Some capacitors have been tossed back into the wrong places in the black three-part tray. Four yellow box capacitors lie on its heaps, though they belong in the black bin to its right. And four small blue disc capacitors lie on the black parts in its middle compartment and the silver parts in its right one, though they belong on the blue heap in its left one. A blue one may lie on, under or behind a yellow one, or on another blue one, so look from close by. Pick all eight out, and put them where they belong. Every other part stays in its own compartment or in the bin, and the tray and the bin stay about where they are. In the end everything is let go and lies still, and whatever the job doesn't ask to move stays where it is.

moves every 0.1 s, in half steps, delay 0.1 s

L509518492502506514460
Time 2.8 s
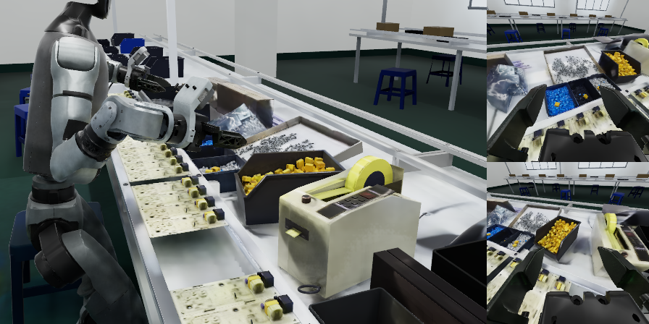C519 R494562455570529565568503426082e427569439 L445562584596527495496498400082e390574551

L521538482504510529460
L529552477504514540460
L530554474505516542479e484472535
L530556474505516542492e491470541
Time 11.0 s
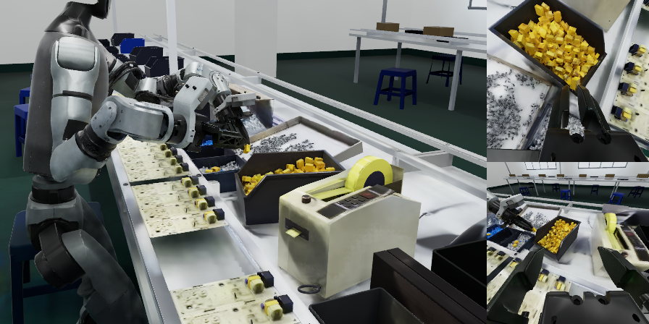C519 R494562455570529565568503426082e427569439 L503586515543573447428493431012e440560545

L533528451506480498490
L525524467506486498490
L521520474505488496490
L519518474505490496490
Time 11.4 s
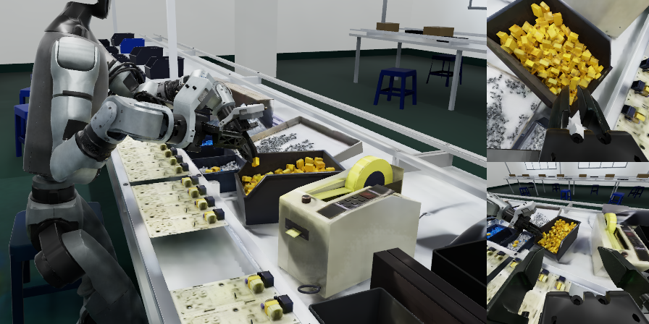C519 R494562455570529565567503426082e427569439 L507591508549574454436495423012e442560535

L516516471503492497490
L514512477503494497490
L513506479503496497490
L509500485
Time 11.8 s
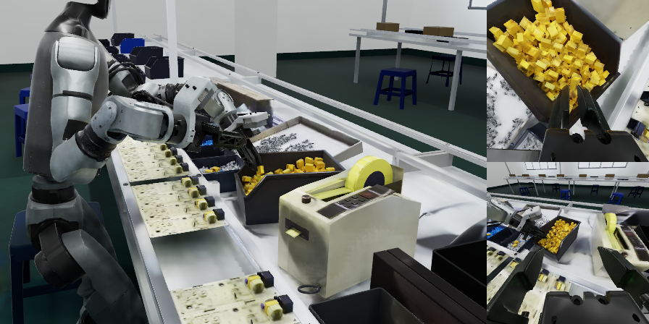C519 R494562455570529565567503426082e427569439 L510594504552575458441496420012e443560530

L506502489
L505504487
L506506484501500497490
L506506484
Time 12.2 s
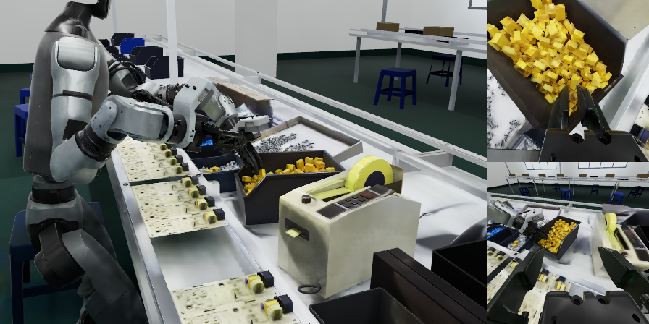C519 R494562455570529565567503426082e427569439 L510596504552575459442497419012e443559529

L507506486
L505502487
L503496488500502496514
L503492488500502496509
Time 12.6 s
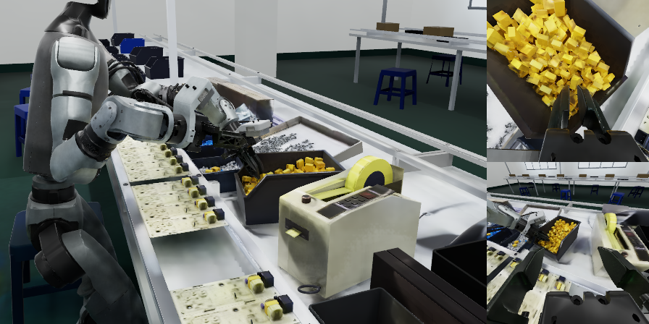C519 R494562455570529565567503426082e427569439 L511598503553575460443497418012e443559528

L502492488500502496507
L502492488
L502492488
L501494493
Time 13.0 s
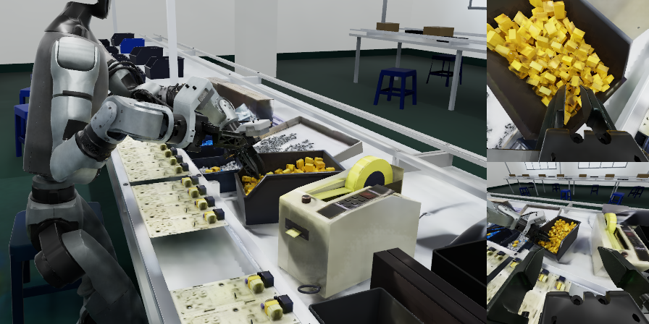C519 R494562455570529565567503426082e427569439 L511598502554574460443497418021e443559528

L500496496
L500496496
hold
hold
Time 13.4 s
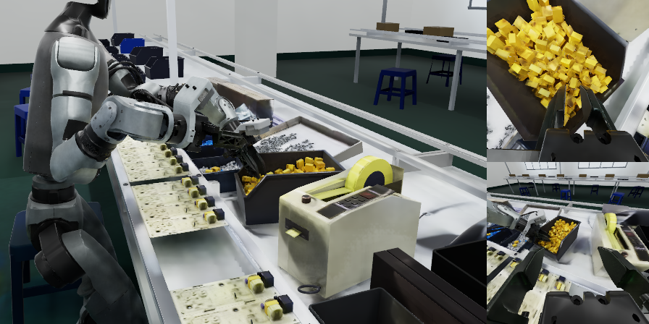C519 R494562455570529565567503426082e427569439 L511597502554574460442498418021e443559527

hold
hold
L490484513505508502500
L482468523508516503500
L468462538511526506500
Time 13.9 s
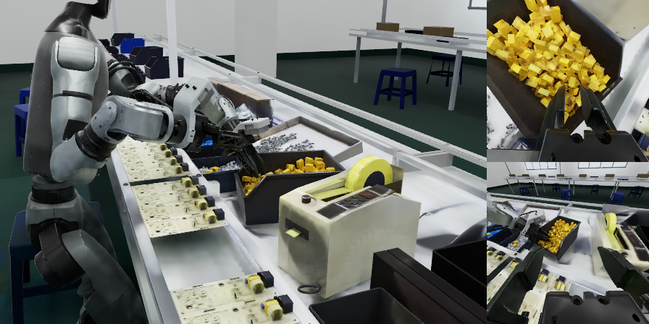C519 R494562455570529565567503426082e427569439 L510596502552575459440498420021e443559529

L459468546515532509500
L454472546515536509500
L452476546515538511500
L451492547515538511500
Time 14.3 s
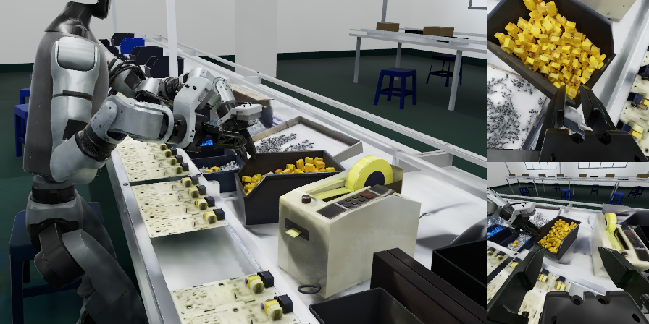C519 R494562455570529565567503426082e427569439 L504590511541581458426503433021e443558539

L450506545515538511500
L451516543513540510500
L452522545513540510500
L453524548513538510500
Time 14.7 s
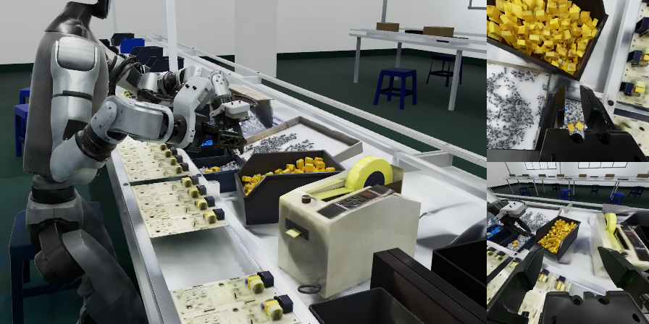C519 R494562455570529565567503426082e427569439 L496591520527587460413504452021e441556550

L454524550513538510500
L454524550513538510500
L457522551514536507500
L473514533509524505500
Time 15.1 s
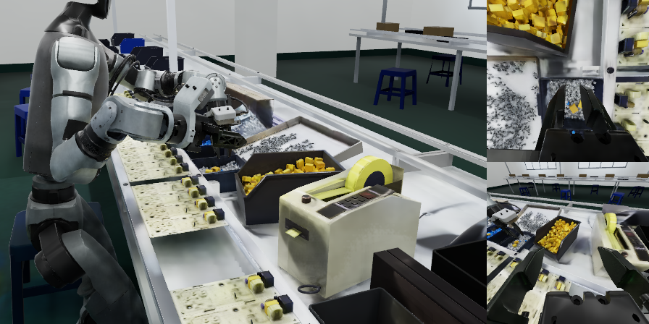C519 R494562455570529565567503426082e427569439 L488596529512592463404502474021e437555557

L478510531508520503500
L478510531506518504500
L477512538509516505500
L483510531506512504500e491482519
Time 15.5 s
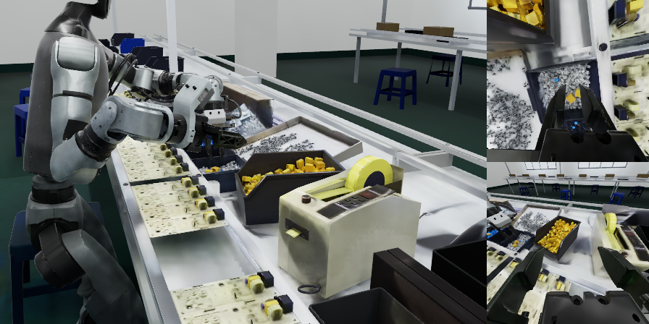C519 R494562455570529565567503426082e427569439 L483598533504594468401501489021e435554561

L488508527503508503500e494480518
L490508522502506504500
L491508515501504502500
L494504518501502502500
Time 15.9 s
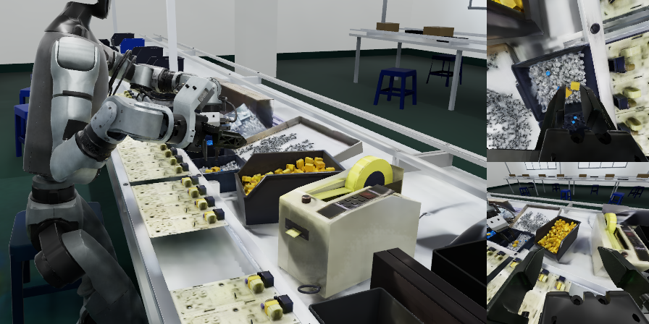C519 R494562455570529565567503426082e427569439 L480601537499596471400498497021e434552563

L497502519500502500500
L494504518501504502500
L494504522
L497502519
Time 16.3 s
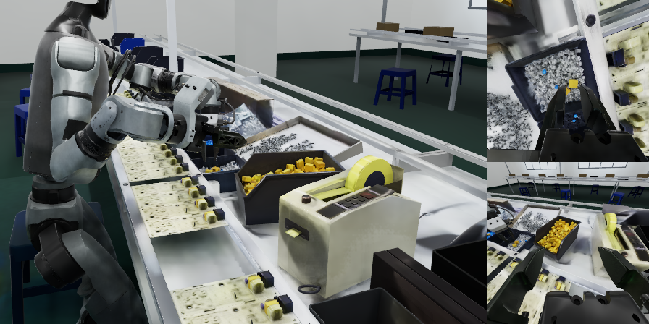C519 R494562455570529565567503426082e427569439 L478602538497596472400498502021e433551564

L502500514e499488507
L502498510e501488506
L503496507
L503498507
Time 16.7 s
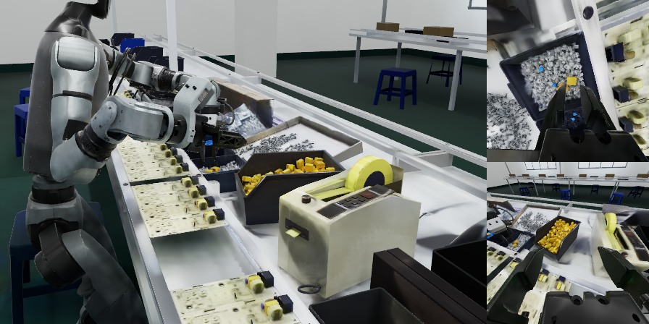C519 R494562455570529565567503426082e427569439 L478602539496596474400497503021e433550564

L505496507
L505494507
L503496503
hold
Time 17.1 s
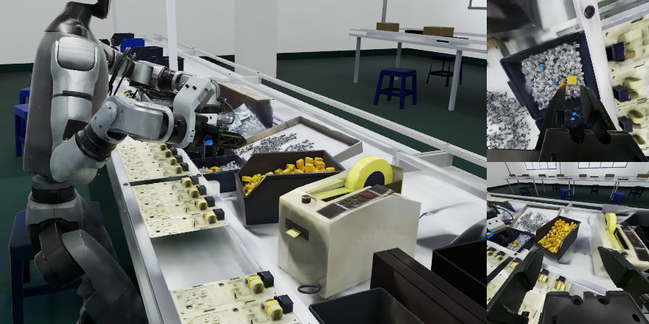C519 R494562455570529565567503426082e427569439 L478602540497596473400497501021e433550565

hold
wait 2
L500518496502500499500
L499534487
L498540490
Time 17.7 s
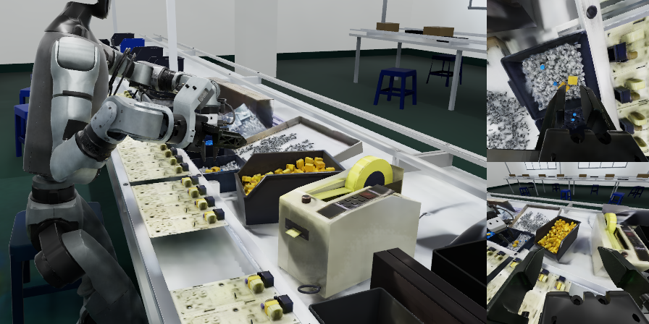C519 R494562455570529565567503426082e427569439 L478603539498596472400498500021e433551564

L498534494
L500524500
L499518498
L498512501
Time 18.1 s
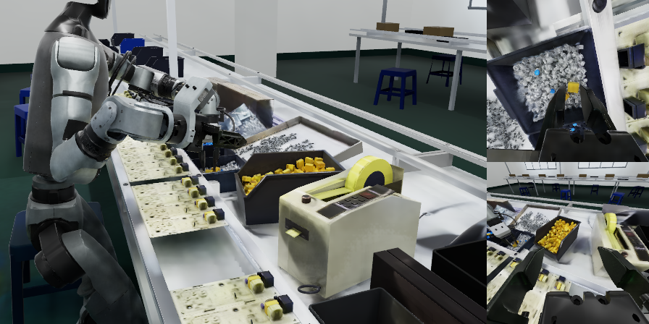C519 R494562455570529565567503426082e427569439 L478608538498596472400498499021e433553563

L497508499
L497504499503504501479
L497504499503504501479
L497502499503504501483
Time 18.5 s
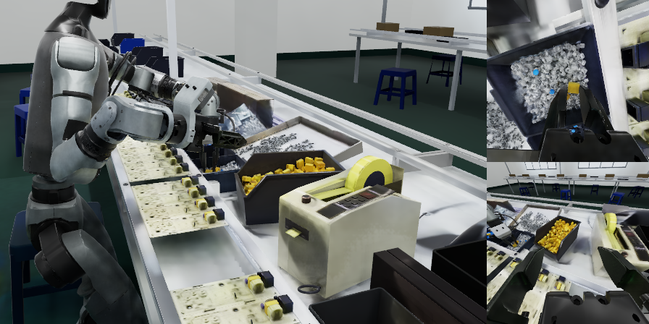C519 R494562455570529565567503426082e427569439 L478609538498596472400498499017e433553562

L497502499502504499483
L497502499500502500483
L498488501
L499472503
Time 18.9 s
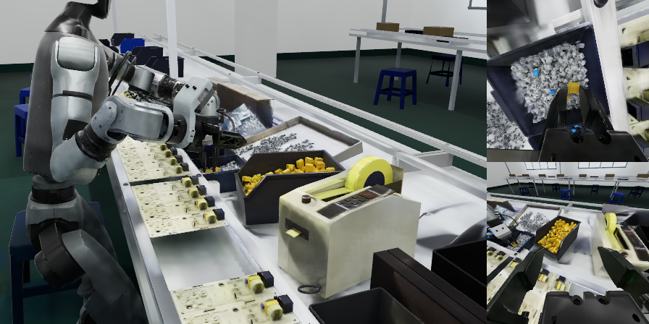C519 R494562455570529565567503426082e427569439 L478609538498596473400498500017e433553563

L499450507
L503432512
L502450506
L504474498
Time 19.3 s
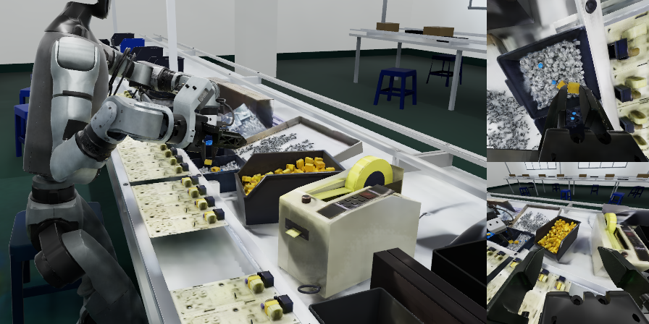C519 R494562455570529565567503426082e427569439 L478602541498597474400498501017e433550565

L503490497
L504492498
L504492498
L504492500
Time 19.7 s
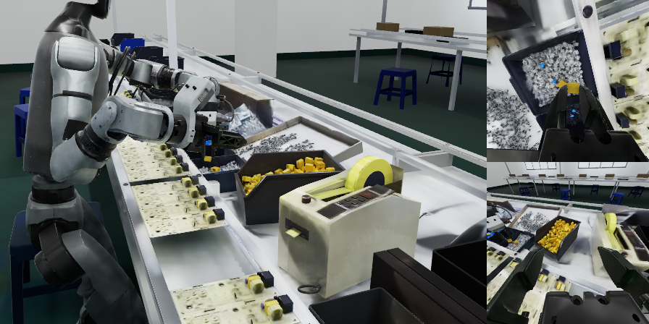C519 R494562455570529565567503426082e427569439 L478600540497596474400497501017e432549565

L504494498
L503496501
hold
hold
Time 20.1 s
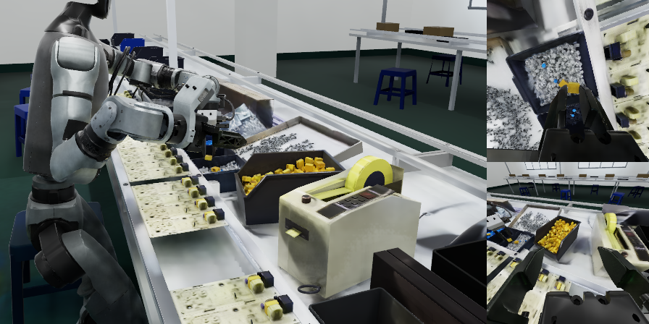C519 R494562455570529565567503426082e427569439 L478599540498596473400498500017e433549565

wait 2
L515494478494490496490
L528488460489478494490
L540482442483466490490
L543480438480462489490
L545480437478460490490
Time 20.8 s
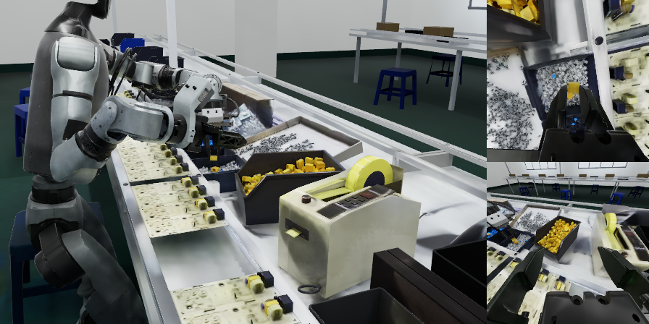C519 R494562455570529565567503426082e427569439 L483597533506594466401502488017e435550563

L545482437478460490490
L544482440479460492490
L544482440481460491490
L544486440481460491490
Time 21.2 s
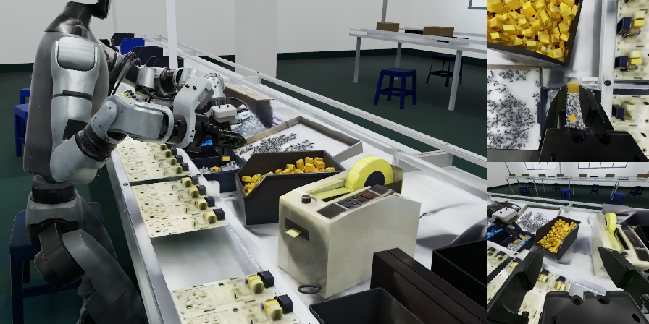C519 R494562455570529565567503426082e427569439 L491593521521588457406505465017e439554556

L545490442481458491490
L544498444479458492490
L546504444479460492490
L544508446481460491490
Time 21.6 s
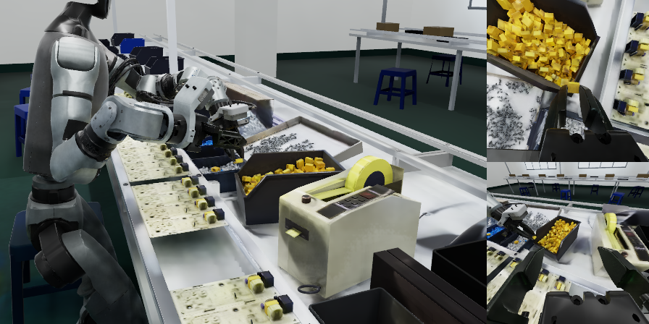C519 R494562455570529565567503426082e427569439 L499591510537580452418504443017e441558546

L543510453485462491490
L530508468491472493490
L527508476493478494490
L521506474494484492490
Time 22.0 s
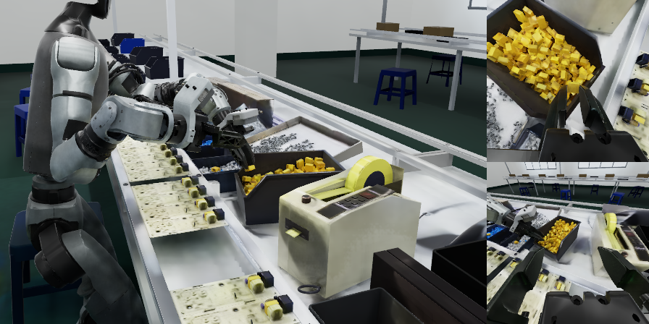C519 R494562455570529565567503426082e427569439 L505592502550573453431500427017e442561536

L518508471493486494490
L516506476496488495490
L512506477498490494490
L508504483500494496490
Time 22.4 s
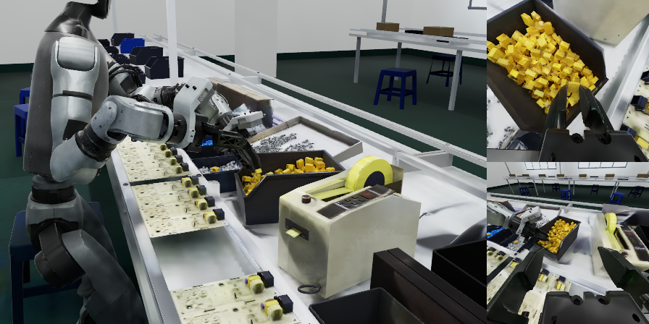C519 R494562455570529565567503426082e427569439 L509593499556570455439498421017e441562531

L504504485
L503510486501500497490
L504508483500500496490
L504510483498500496490
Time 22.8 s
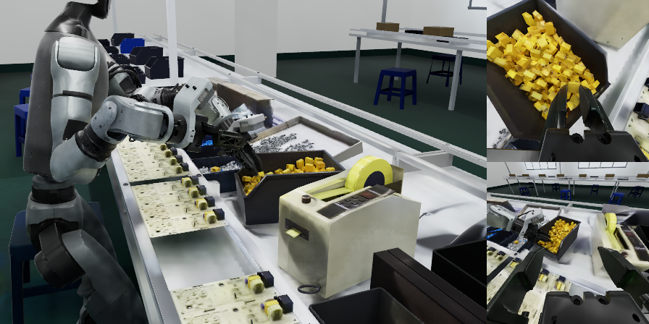C519 R494562455570529565567503426082e427569439 L510594497558568456442498419017e441562529

L502510484
L498508486501500497514
L497504488503502497509
L497498488503504497507
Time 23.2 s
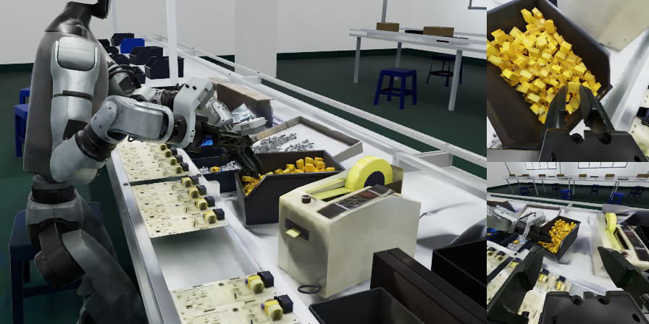C519 R494562455570529565567503426082e427569439 L511596497559568457443497418022e441562528

L497498488
L497498488
L498498490
L498498490
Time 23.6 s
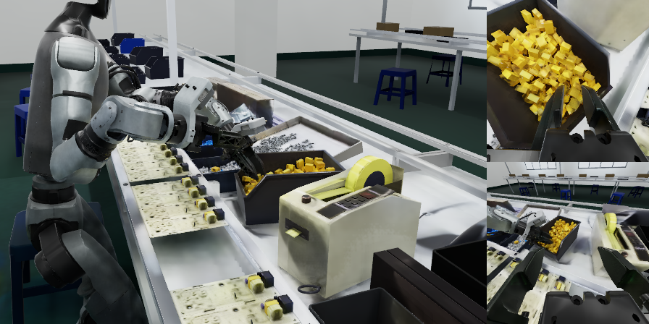C519 R494562455570529565567503426082e427569439 L511596496560568457443497418026e441562528

L499498492
L500498496
hold
hold
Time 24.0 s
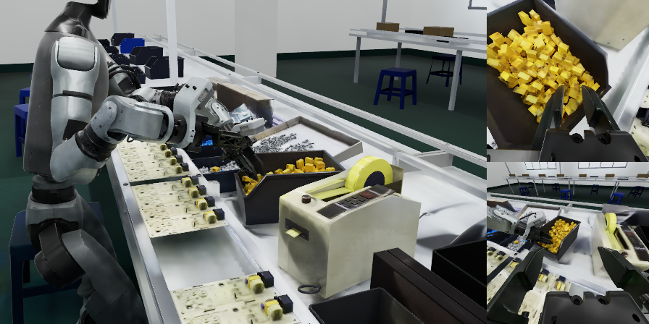C519 R494562455570529565567503426082e427569439 L510596496560568457442499418026e441562528

hold
hold
hold
hold
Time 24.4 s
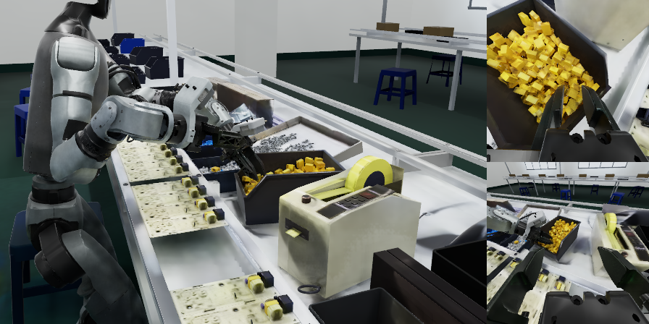C519 R494562455570529565567503426082e427569439 L510595496560567457442499418026e441562528

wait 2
L491484515502504504500
L482470529501510508500
L470466547503518512500
L461478556504522516500
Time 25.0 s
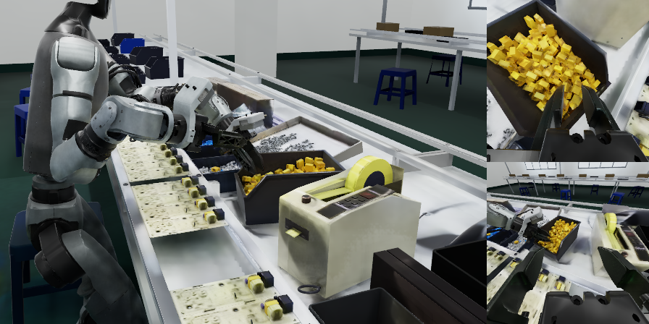C519 R494562455570529565567503426082e427569439 L509592499557569456439499421026e441561531

L457484557505522517500
L456488560507520521500
L456496560508516523500
L455502558510516524500
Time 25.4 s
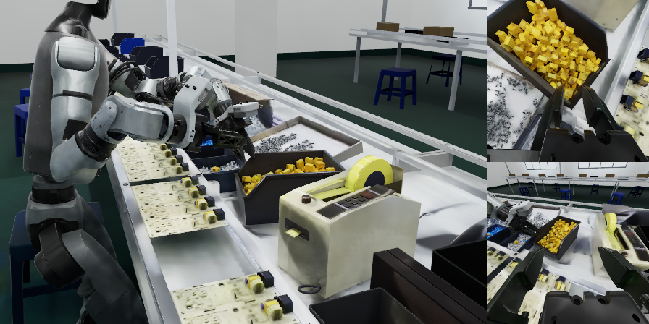C519 R494562455570529565567503426082e427569439 L503589510544576453430496429026e442559542

L457514562513510525500
L457520562514506527500
L458526564516500528500
L459528567517496530500
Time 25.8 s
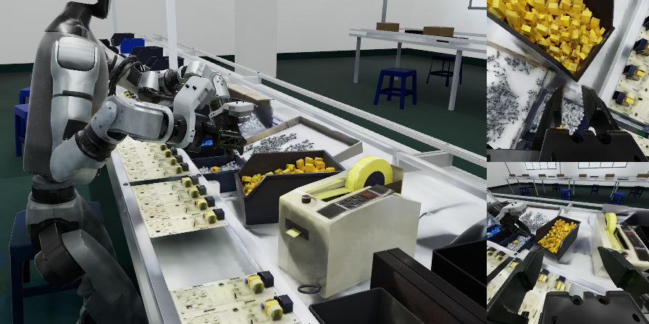C519 R494562455570529565567503426082e427569439 L496592521529586458426492433026e442555550

L461528571520492533500
L463528570520488533500
L474520550515488524500
L476518545513488521500
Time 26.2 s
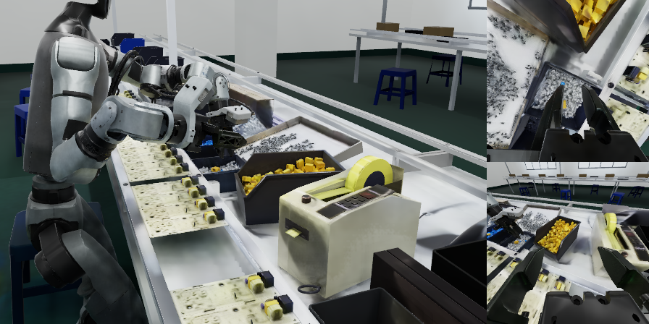C519 R494562455570529565567503426082e427569439 L490596531514594469429488431026e442551553

L480514545513488521500
L481512547513488521500
L485510541511488515500
L487510531507490512500
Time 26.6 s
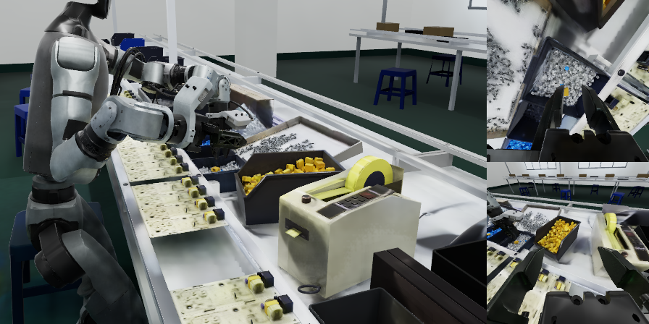C519 R494562455570529565567503426082e427569439 L486599537504597477433485427026e443549553

L491508530507490510500
L495506528506490508500
L494506522505492507500
L496504521505492507500
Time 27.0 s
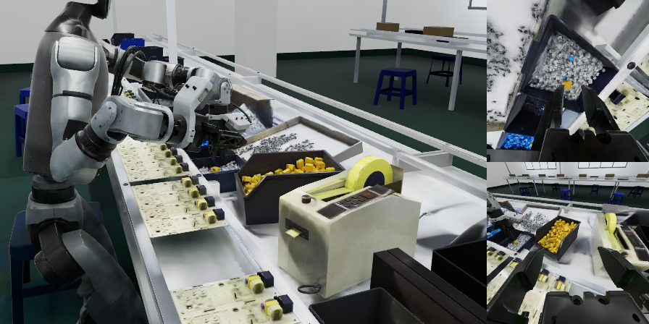C519 R494562455570529565567503426082e427569439 L484601541498598481436484425026e444548552

L496504521505492507500
L496504521505492507500
L497502519504494505500
L499500513
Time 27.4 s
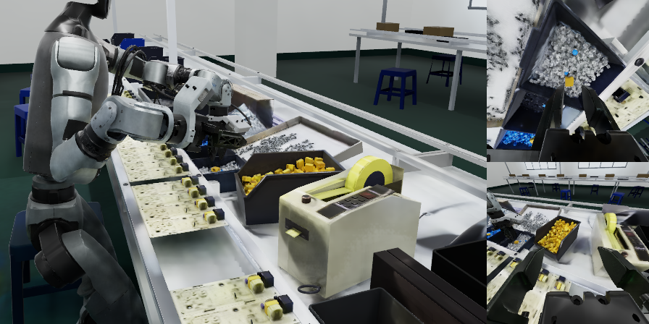C519 R494562455570529565567503426082e427569439 L483602543494598483438483423026e445548551

L500498511
L501498508
L501498508
L501498508
L501498508
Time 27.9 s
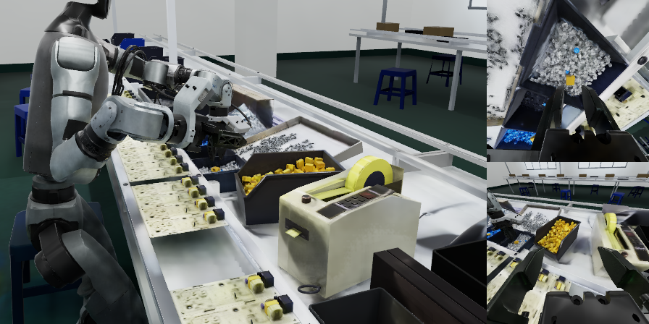C519 R494562455570529565567503426082e427569439 L483602543494599484438484423026e445548551

L502498506
hold
hold
hold
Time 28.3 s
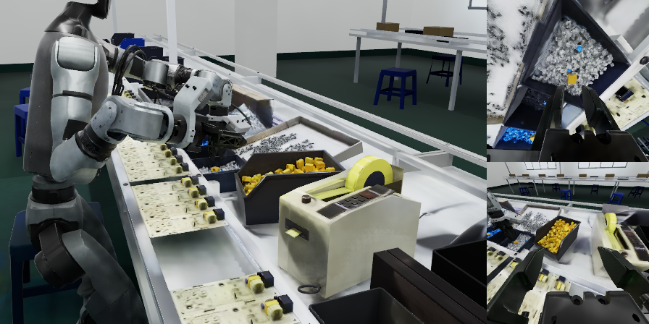C519 R494562455570529565567503426082e427569439 L483602544494599484440484422026e445548551

hold
L498516496500494500500
L499532492500488500500
L498538494500490500500
L497532499
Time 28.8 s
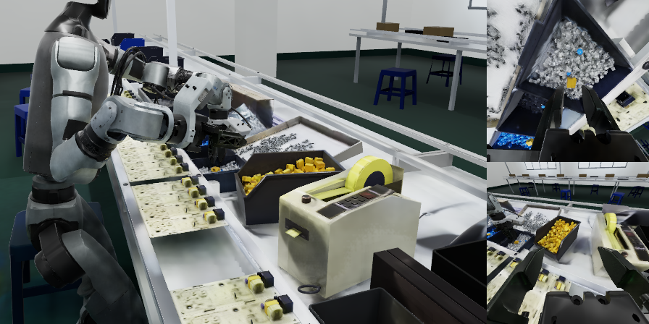C519 R494562455570529565567503426082e427569439 L483605543495598483442483420026e445549550

L499524503
L499518498
L497512499
L497508499
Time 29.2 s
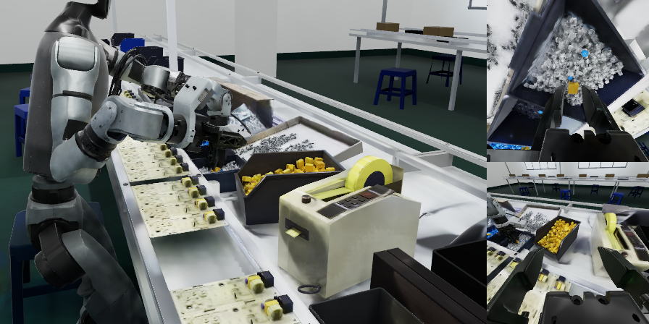C519 R494562455570529565567503426082e427569439 L483609543496599483444484419026e445551548

L497506499500500500474
L497504499500500500474
L497504497499502503485
L497504497499502503485
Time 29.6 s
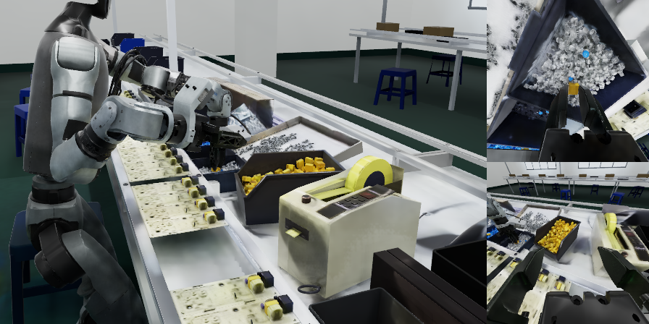C519 R494562455570529565567503426082e427569439 L483609543496599483444484419016e445551548

L496504500501502502485
L496488500
L498472501
L500450504
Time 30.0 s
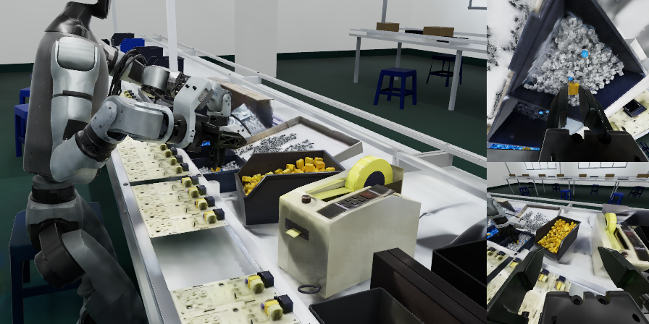C519 R494562455570529565567503426082e427569439 L483608543495599484443484419016e445550549

L502436506
L501454502
L498480496
L498496496
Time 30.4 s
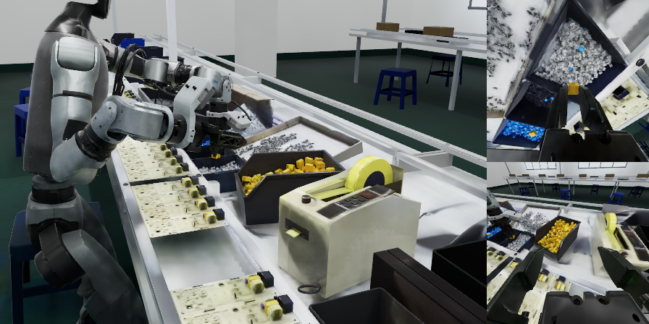C519 R494562455570529565567503426082e427569439 L483600545495599485443485419016e445547552

L501496497
L502496499
L502496499
L503496501
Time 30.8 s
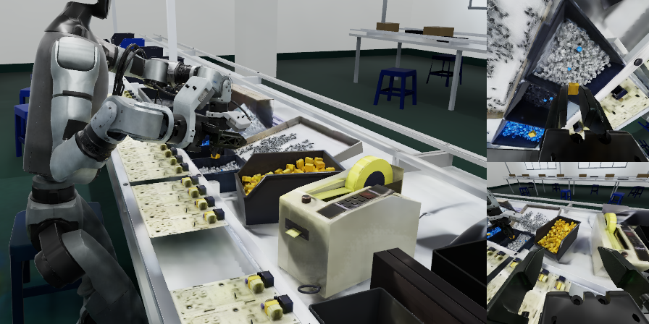C519 R494562455570529565567503426082e427569439 L483600544495599484443484420016e445547552

hold
hold
hold
hold
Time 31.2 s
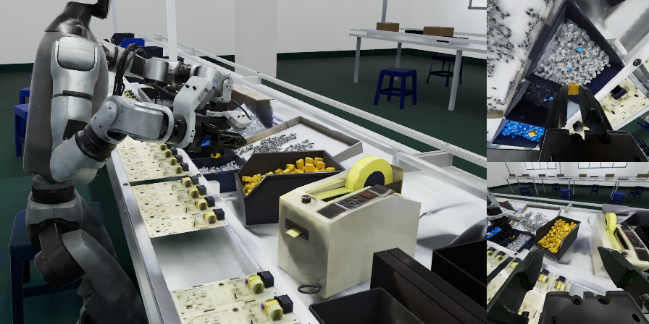C519 R494562455570529565567503426082e427569439 L483600544495599484443484419015e445546552

L513492486493508488490
L527484471486518478490
L538476456478526468490
L542472451477528466490
L545468448474526465490
